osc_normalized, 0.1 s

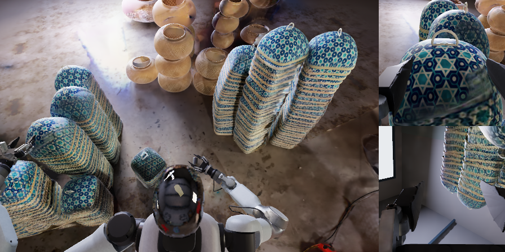R 501 -19 318, 57 82 -1, -82 56 -14, 59. L 350 730 794, 95 8 -29, 12 -99 12, 76. Camera -92 -34 1604, 55 3 -83, 5 -100 0

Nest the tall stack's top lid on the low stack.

[0.000, 0.000, 0.000, 0.000, 0.000, 0.000, -0.31, 0.022, 0.002, -0.005, 0.009, -0.013, 0.000, -0.39]
